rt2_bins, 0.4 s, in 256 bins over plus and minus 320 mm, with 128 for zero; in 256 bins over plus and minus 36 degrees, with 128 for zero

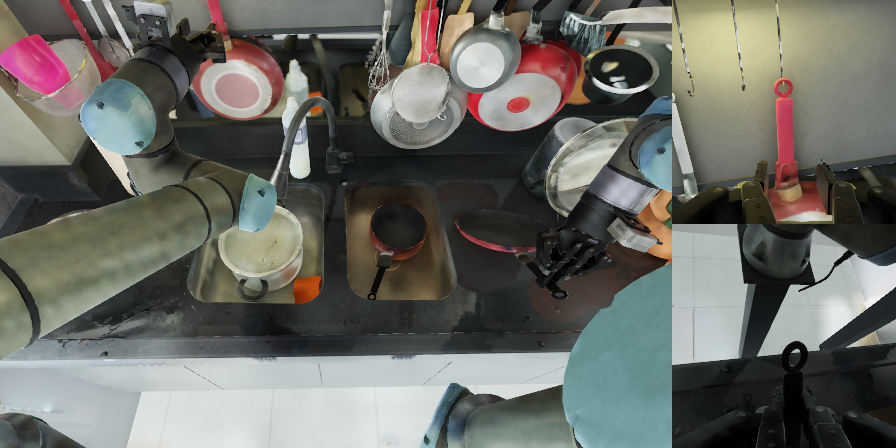R 329 -383 340, -40 30 -87, 17 95 25, 16. L 706 235 594, 99 -7 -15, -9 -99 -9, 43. Camera 73 3 922, 55 -1 -83, -2 -100 0

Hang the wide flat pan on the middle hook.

0 130 134 135 130 142 114 255 128 128 128 128 128 128 131
